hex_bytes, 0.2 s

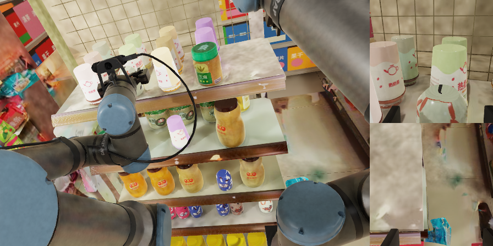R 216 294 648, 5 88 47, 100 -2 -8, 88. L -274 343 711, -18 17 97, 98 0 18, 88. Camera 1231, -15 62 77, 97 24 0

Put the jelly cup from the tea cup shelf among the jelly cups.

8008008008008008000008117FA8537E9803810000
